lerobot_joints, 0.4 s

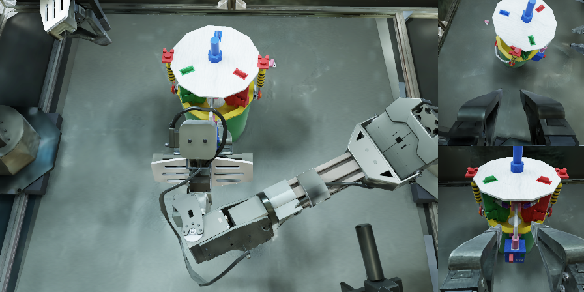R joints 26 48 -45 -70 114 100, -39 37 226, 96 -1 -28, 1 -100 4, 34. L joints 32 -35 27 -16 69 19, 100 211 292, 3 -54 -84, -97 -22 10, 26. Camera -374 3 836, 44 2 -90, 3 -100 -1
{"right_j1.pos": 25.9, "right_j2.pos": 48.4, "right_j3.pos": -44.7, "right_j4.pos": -70.4, "right_j5.pos": 114.4, "right_j6.pos": 100.3, "right_grip.pos": 54, "left_j1.pos": 32.4, "left_j2.pos": -34.8, "left_j3.pos": 26.9, "left_j4.pos": -16.2, "left_j5.pos": 68.8, "left_j6.pos": 19.2, "left_grip.pos": 41}

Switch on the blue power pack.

{"right_j1.pos": 26.9, "right_j2.pos": 48.5, "right_j3.pos": -45.3, "right_j4.pos": -71.0, "right_j5.pos": 114.5, "right_j6.pos": 101.8, "right_grip.pos": 54, "left_j1.pos": 32.9, "left_j2.pos": -33.6, "left_j3.pos": 25.5, "left_j4.pos": -16.7, "left_j5.pos": 69.7, "left_j6.pos": 18.3, "left_grip.pos": 42}
